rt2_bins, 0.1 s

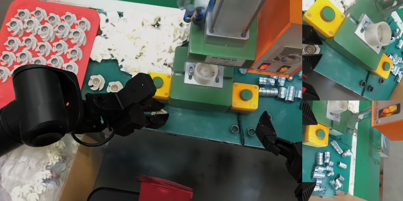R 381 -231 138, 82 13 -56, 14 -99 -2, 108. L 355 51 45, 34 -50 -80, -82 -57 0, 20. Camera 157 41 770, 30 5 -95, 17 -98 0

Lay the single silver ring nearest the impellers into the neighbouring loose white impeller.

0 128 128 128 128 128 128 0 128 128 127 128 128 128 255
